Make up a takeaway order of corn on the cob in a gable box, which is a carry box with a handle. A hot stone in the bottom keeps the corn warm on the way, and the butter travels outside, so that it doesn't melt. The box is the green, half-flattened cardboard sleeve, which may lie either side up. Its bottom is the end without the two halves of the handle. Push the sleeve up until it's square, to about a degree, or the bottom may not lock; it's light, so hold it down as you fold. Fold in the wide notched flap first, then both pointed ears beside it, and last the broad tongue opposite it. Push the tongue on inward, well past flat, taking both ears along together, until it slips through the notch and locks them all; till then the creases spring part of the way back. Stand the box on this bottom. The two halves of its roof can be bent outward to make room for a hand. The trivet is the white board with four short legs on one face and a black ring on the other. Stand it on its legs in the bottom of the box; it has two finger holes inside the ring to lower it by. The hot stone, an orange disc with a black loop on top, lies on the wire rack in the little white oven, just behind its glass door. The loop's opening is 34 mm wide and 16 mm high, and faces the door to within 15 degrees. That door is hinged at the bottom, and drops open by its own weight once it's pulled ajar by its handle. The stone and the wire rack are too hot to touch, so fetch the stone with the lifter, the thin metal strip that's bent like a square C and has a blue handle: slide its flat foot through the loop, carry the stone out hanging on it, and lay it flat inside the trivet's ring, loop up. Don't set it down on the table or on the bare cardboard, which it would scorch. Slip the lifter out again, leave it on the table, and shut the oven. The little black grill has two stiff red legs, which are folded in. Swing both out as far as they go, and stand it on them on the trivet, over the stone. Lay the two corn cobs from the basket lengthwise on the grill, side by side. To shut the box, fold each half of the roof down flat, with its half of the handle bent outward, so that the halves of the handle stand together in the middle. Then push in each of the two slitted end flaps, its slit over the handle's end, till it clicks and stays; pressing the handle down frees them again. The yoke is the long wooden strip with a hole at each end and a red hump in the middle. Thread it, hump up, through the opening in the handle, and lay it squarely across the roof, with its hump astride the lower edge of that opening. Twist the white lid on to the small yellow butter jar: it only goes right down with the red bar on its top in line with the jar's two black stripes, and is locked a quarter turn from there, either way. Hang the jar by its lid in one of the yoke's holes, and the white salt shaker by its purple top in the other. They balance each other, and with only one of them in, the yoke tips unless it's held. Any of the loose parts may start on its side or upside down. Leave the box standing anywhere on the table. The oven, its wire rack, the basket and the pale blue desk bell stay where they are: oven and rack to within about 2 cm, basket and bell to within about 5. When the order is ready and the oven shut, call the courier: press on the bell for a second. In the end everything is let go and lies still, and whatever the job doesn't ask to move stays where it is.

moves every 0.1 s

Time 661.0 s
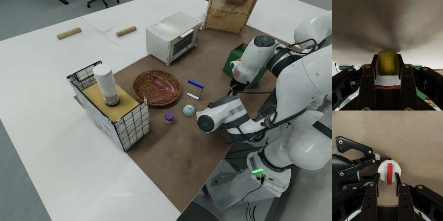C555 R590663379500600499565500576026e698594431 L590678379554556563424500565032e630549315

R502498501
R501498501
R501497501
R501497501
R501497501
R501497501
R501497501
R501498501
R502498500
R502499500
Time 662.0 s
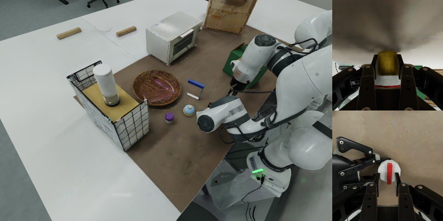C555 R590663379500600500565500576026e698594431 L590678379554556563424500565032e630549315

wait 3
R502505500
R502508500
R501510500
R500509500
R500509501
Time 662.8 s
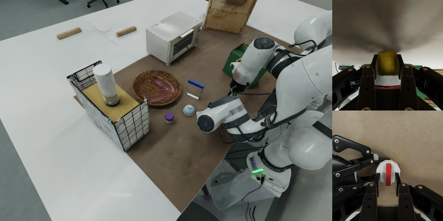C555 R591665379501600500565499576026e699594431 L590678379554556563424500565032e630549315

R499509500
R499508500
R499505500
R499503500
R499502500
